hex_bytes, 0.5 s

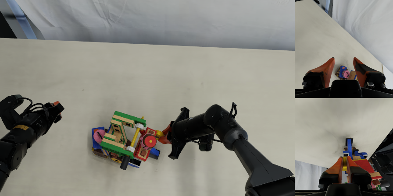R 54 858 305, -58 81 8, -28 -11 -95, 13. L -273 741 339, 13 66 74, 81 -50 31, 56. Camera 989, 0 89 46, 100 0 0

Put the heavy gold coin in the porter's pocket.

8037FE7FF800800800FFF8008008007FF8007F66E4
